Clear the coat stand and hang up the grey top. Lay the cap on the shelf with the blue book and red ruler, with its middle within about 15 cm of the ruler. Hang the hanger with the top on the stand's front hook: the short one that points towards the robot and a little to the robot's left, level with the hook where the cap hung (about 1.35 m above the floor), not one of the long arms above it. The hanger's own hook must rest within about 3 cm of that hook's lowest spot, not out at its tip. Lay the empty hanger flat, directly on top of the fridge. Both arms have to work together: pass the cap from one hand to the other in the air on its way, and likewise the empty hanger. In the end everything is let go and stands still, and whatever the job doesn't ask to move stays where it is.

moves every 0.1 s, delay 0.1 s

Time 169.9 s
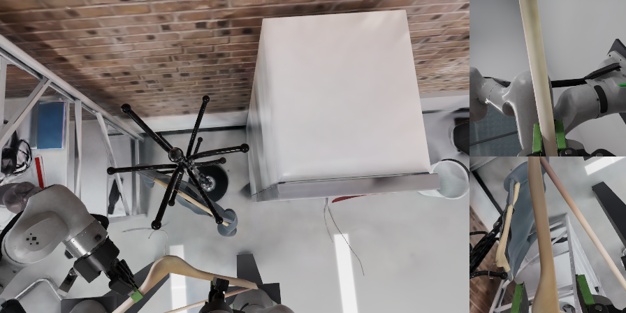C582 R487699198487598513474510404047e559684104 L440713191558531424477595522013e351649144

L504489498500500498490
L504491499
L503491500501500498490
L503491499
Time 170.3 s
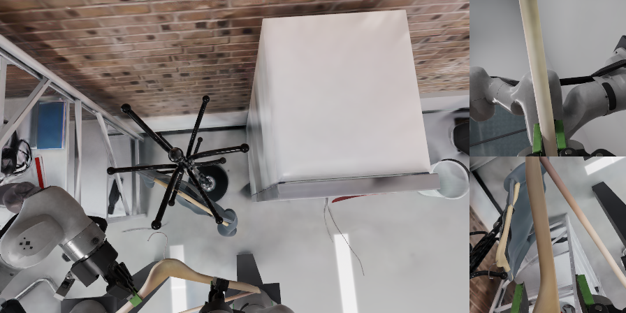C582 R487699198487598513474510404047e559684104 L440709190558531425479595523013e349649142

L503492498
L504492499501500499490
L503493500e505499497
L502496501e506499499
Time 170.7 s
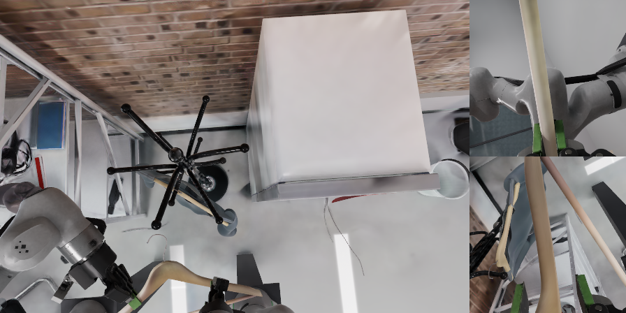C582 R487699198487598513474510404047e559684104 L441706189558531425481595524013e349650141

hold
L501500501
hold
hold
hold
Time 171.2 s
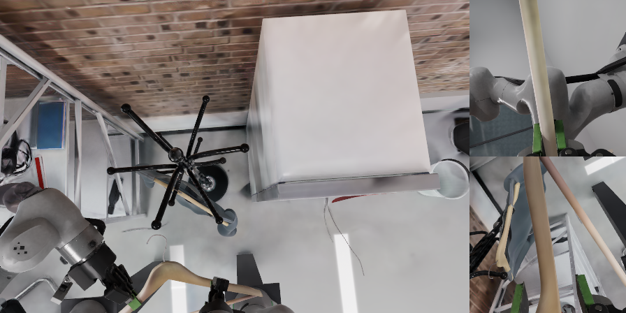C582 R487699198487598513474510404047e559684104 L441705189559531425481595524013e349650140

hold
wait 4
R495513505500498501500
R490526510499497502500
R492523509
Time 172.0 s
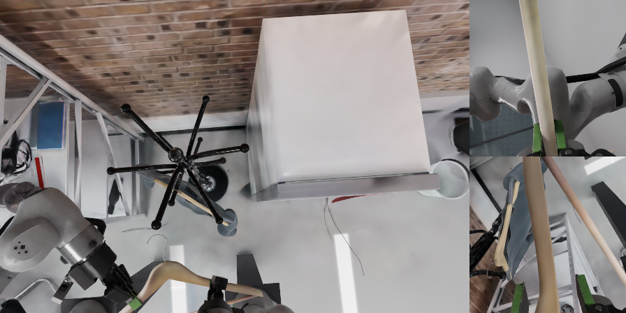C582 R486702200486598513476509403047e559684104 L441705189559531425481595524013e350650140

R495521504
R496524502
R496524502e499507493
R498510502501500501460e498504495
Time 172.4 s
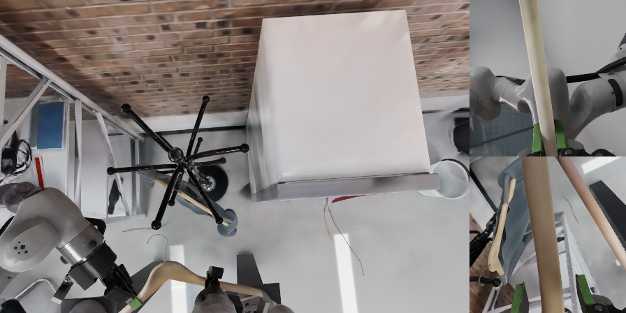C582 R483713202485598512476508403047e560685103 L441705189559531425481595524013e350650140

R501496499501500500460
R501498498500500500460
R499500499499500500467
R500500499499500500478
